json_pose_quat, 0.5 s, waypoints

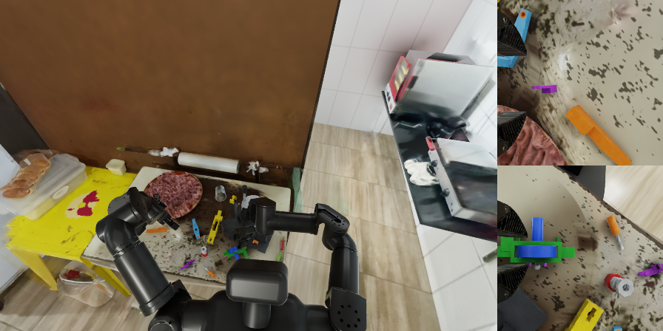R 383 76 109, -13 26 -96, 90 43 -1, 30. L 486 426 95, 23 -16 -96, 65 76 3, 64. Camera -121 26 1207, 68 1 -73, 4 -100 2
{"right": {"position": [0.383, 0.076, 0.109], "rotation": [0.127, -0.527, -0.837, -0.077], "gripper": 0.030}, "left": {"position": [0.486, 0.426, 0.095], "rotation": [0.138, 0.347, 0.927, -0.036], "gripper": 0.064}}

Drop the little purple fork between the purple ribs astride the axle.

{"right": {"rotation": [0.127, -0.528, -0.837, -0.077], "gripper": 0.031}, "left": {"position": [0.488, 0.432, 0.091], "rotation": [0.126, 0.331, 0.934, -0.043]}}
